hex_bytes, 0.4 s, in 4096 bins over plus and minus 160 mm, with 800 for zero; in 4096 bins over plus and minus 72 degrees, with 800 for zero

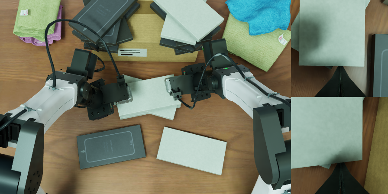R 105 861 358, -50 83 26, -19 -40 89, 0. L -98 860 290, 43 90 9, 21 0 -98, 0. Camera 904, 0 94 35, 100 0 0

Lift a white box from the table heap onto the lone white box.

88F7F381280783F7F3FFF88880E7DB7F1834816FFF
